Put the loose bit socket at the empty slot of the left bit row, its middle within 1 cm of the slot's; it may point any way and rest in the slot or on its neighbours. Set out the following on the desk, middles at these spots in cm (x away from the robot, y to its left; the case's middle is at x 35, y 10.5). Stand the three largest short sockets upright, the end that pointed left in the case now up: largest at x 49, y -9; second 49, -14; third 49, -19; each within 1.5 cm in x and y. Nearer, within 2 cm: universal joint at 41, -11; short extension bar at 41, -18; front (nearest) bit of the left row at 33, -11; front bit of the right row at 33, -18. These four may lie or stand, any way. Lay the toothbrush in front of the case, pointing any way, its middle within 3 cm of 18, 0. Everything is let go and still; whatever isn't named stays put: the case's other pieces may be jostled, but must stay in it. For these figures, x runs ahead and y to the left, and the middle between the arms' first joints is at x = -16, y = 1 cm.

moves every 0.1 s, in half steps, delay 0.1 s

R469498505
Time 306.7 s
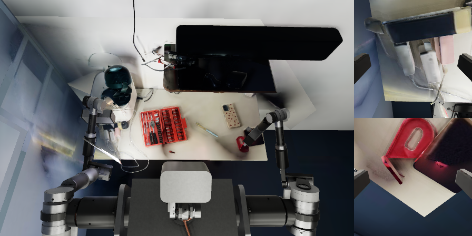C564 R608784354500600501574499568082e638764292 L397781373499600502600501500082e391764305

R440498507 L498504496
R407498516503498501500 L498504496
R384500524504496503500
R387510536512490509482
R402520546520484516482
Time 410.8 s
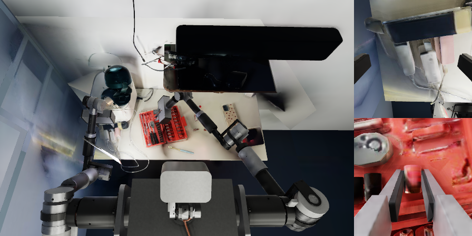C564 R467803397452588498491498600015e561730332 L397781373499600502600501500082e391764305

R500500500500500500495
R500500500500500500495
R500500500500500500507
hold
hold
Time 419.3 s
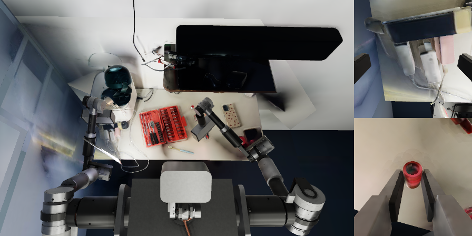C564 R549799365525597495571485569015e600755321 L397781373499600502600501500082e391764305

R506498565547500532500
R511498578545502533500
R517498582542504532500
R517500582543504534500
R515500578541504534500
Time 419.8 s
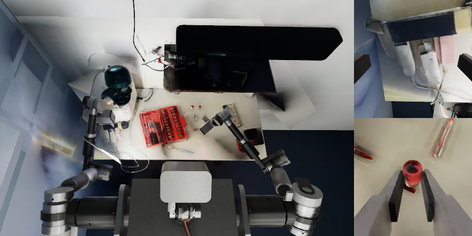C564 R549797386493592540577480560015e619763307 L397781373499600502600501500082e391764305

R516500576540504533500
R514500577542504532500
R515502578543502534500
R515506578539502534500
R516508580536504533500e508512459
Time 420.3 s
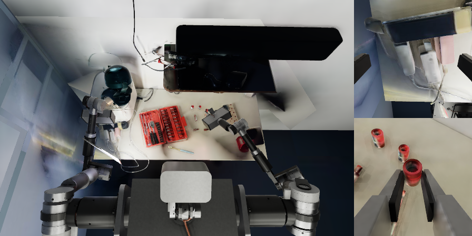C564 R551794409468559574585485550015e633767290 L397781373499600502600501500082e391764305

R511532551500504521500e496498509
R508558519461504508500
R499530512474500503500
R498514508491500500500
R498510501
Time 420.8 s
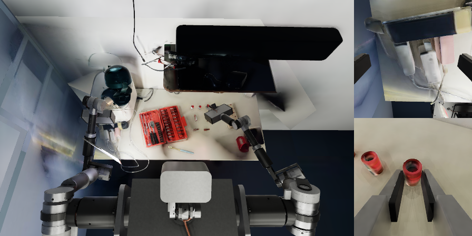C564 R554802419463560571588500547015e633766293 L397781373499600502600501500082e391764305

hold
hold
hold
R500500500500500500517
R500500500500500500517
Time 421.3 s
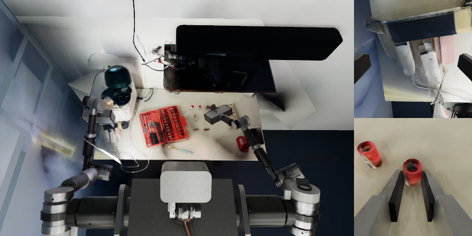C564 R554804419463561570588500547022e633766293 L397781373499600502600501500082e391764305

hold
hold
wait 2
R502490499
R500476500
R509466484
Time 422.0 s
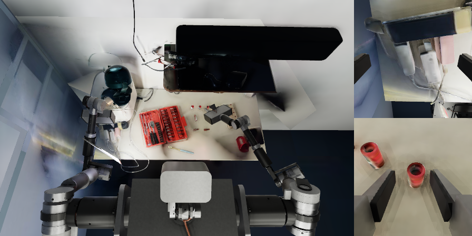C564 R553802418463561570588500547032e633766293 L397781373499600502600501500082e391764305

R519460467
R513458452498502501505
R503458442497506499505
R473464428495514498515
R446472418492518498514
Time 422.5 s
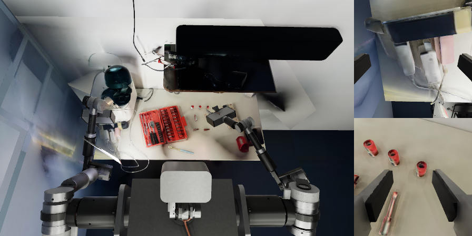C564 R555791407467563570590500543042e635767289 L397781373499600502600501500082e391764305

R434472415492518498515
R438472420492518498513
R449478439495512498509
R461486457496510500507e441516484
R480494479e466510487
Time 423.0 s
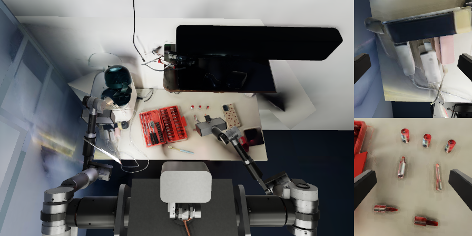C564 R542785388480569570596500528069e619773284 L397781373499600502600501500082e391764305

R490498494
hold
hold
hold
hold
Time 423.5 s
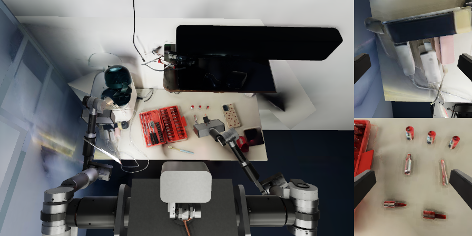C564 R539785386480569569596501527070e615774283 L397781373499600502600501500082e391764305

hold
hold
hold
hold
hold
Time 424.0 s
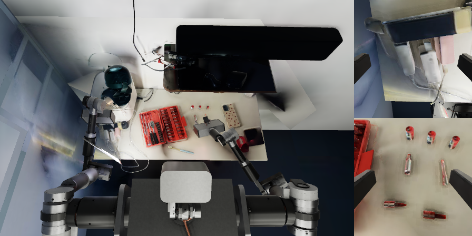C564 R539785386480569569596501527070e615774283 L397781373499600502600501500082e391764305

hold
hold
hold
hold
hold
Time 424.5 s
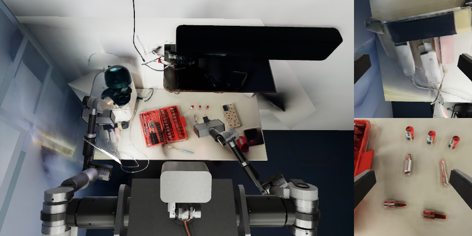C564 R539785386480569569596501527070e615774283 L397781373499600502600501500082e391764305

done
